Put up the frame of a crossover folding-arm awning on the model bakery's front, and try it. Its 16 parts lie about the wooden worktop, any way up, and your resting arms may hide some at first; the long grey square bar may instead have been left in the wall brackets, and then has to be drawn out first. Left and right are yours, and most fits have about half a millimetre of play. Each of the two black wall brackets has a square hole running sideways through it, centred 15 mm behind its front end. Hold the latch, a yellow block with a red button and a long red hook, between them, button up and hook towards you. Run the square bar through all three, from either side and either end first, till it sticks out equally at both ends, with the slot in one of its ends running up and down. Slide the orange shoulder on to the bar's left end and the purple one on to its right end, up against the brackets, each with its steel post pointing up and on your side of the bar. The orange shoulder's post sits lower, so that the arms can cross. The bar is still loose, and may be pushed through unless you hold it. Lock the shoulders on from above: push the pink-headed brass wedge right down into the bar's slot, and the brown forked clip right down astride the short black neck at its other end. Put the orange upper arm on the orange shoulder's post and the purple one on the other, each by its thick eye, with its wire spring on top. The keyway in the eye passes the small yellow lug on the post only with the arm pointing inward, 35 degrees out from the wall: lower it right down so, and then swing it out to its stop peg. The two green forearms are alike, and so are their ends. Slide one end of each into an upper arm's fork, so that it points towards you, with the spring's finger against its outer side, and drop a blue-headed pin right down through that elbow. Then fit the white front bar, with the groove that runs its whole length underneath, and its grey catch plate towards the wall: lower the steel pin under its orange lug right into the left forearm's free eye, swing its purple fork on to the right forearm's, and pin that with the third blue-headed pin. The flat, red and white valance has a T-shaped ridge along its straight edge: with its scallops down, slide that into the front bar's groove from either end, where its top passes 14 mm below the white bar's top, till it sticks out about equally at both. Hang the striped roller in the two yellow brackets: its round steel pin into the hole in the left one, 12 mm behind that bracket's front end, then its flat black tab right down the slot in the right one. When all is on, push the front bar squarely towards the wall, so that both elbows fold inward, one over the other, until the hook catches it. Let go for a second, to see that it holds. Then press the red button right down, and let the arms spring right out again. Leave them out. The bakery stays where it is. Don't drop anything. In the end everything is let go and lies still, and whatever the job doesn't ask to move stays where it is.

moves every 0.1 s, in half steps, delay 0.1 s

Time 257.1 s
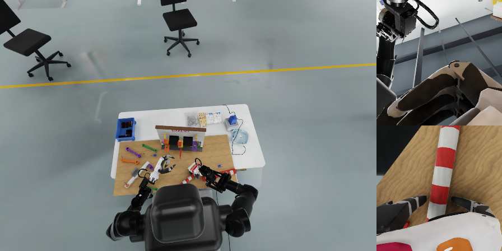C561 R511821320491595469429515569035e583748280 L477755326595468506483467593033e409756237

hold
hold
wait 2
R500500500500500500494
R500500500500500500494
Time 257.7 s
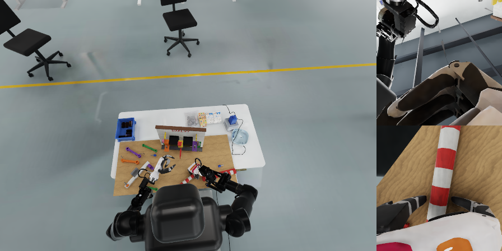C561 R510822320491594469429516568033e583748280 L477755326595468506483467593033e409756237

hold
hold
hold
hold
R500500500500500500474
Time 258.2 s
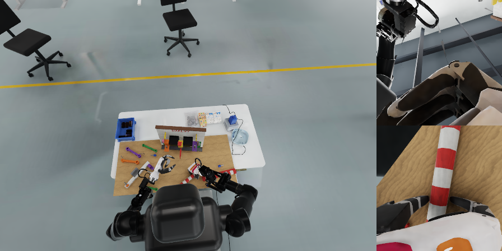C561 R510822320491594469429516568029e583748280 L477755326595468506483467593033e409756237

R500500500500500500474
R500500500500500500479
R500500500500500500479
R500500500500500500480
R500494500
R500490500
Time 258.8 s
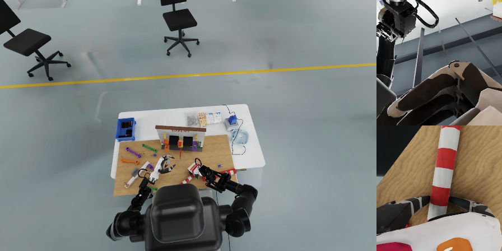C561 R510822320491594468429516568025e583748280 L477755326595468506483467593033e409756237

R500480502
R502472502
R500466504
R502464504
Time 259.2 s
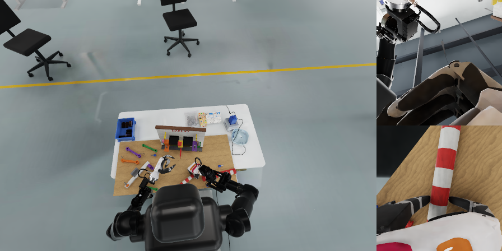C561 R510818319491594468429516568025e584747281 L477755326595468506483467593033e409756237

R502476502
R502492502
hold
hold
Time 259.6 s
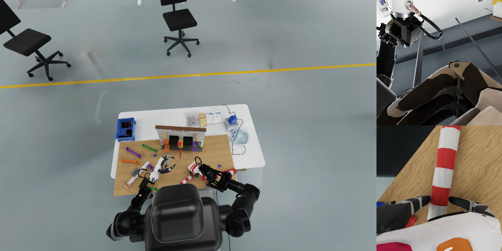C561 R510814320491594468429516568025e585746281 L477755326595468506483467593033e409756237

R498482502497500506490 L490486499
R494464503495502514490 L480472498
R487446507492506525490 L454462494
R481438506487508535490 L437462490
R481434508484508541490 L427466490
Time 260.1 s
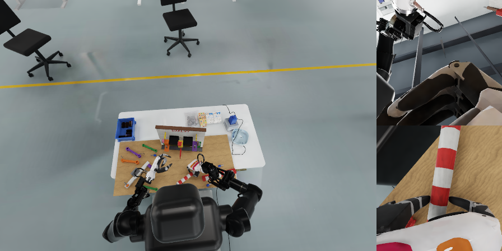C561 R507805320477590463428510569025e588744280 L470749326594468506482467593033e405753235

R479430508482508547490 L423468489e462466473
R481432510482510547490 L431472490e470470473
R481434508480512546490 L445480489
R477436508480510546490 L457484492
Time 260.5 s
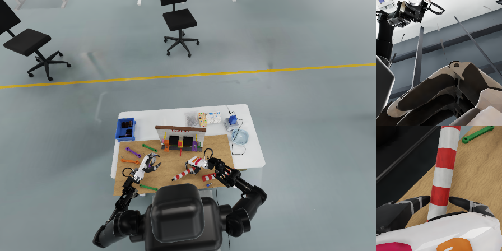C561 R501791321446571454432495573025e591743277 L455743324594468506482467593033e398747230

R477438508480510546490 L466488493
R475436506480510548490 L484492495
R473436506480510548490 L496496498e509506491
R473436506480510548490 Le515512491
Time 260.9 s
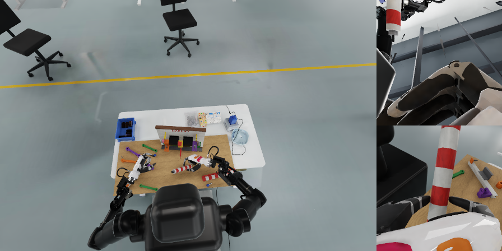C561 R496776322423540451441484579025e590746273 L449741324595469506483467593033e395744229

R471436506480510548490 L502500498
R471436506480510548490 L502498498
R471436506480508548490
R474440504482508547490
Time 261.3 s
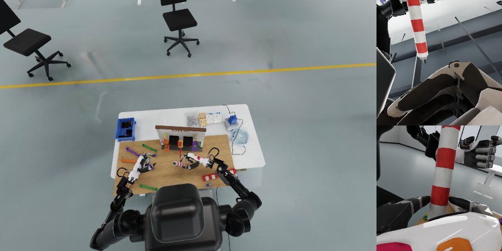C561 R490764323412507453453477585025e586752271 L450741323595468506483467593033e396745228

R474442504482508543490 Le513510493
R478452502485506537490 Le515510493
R482458502487506531490
R486468503490506523490
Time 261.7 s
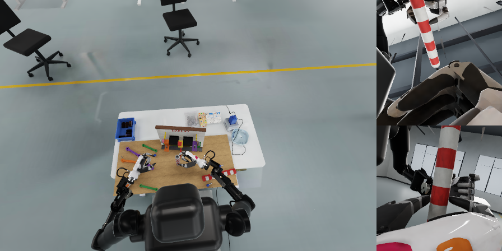C561 R485752324413474458464475590025e579758268 L449740323595468506483467593033e398746227

R488474501492504519490
R494486501497502512490
R498496500
hold
